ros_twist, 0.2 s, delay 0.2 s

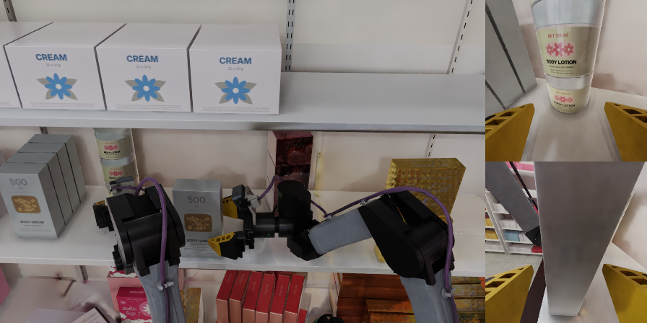R 343 210 81, 1 100 -4, 99 -1 11, 92. L 474 462 45, 93 36 -7, 36 -93 0, 92. Camera -348 123 662, 86 3 -51, 4 -100 0

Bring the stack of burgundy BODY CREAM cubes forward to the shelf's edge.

right_twist: {linear: {x: -0.006, y: -0.124, z: 0.011}, angular: {x: 0.00, y: -0.01, z: -0.01}}
right_gripper: {position: 0.093}
left_twist: {linear: {x: 0.000, y: 0.000, z: 0.000}, angular: {x: 0.00, y: 0.00, z: 0.00}}
left_gripper: {position: 0.093}
